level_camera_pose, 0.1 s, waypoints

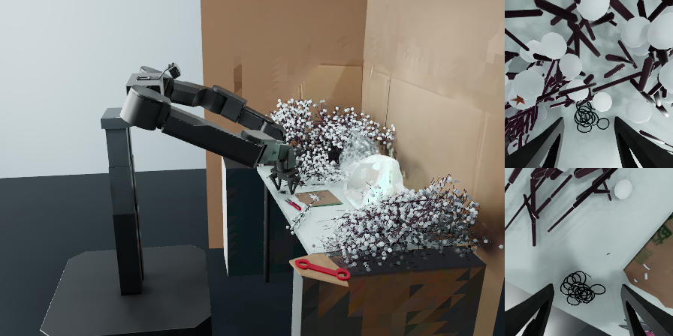R 136 771 1853, 6 100 6, 74 -1 -67, 70. L 128 774 2108, 8 100 -2, -21 0 -98, 52. Camera 787, 0 34 94, 100 0 0
R534693713506600506574499433070 L532693777508600498479500402052

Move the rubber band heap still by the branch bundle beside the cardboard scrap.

R532695713504600505574501433071 L531695777506600499479500402053
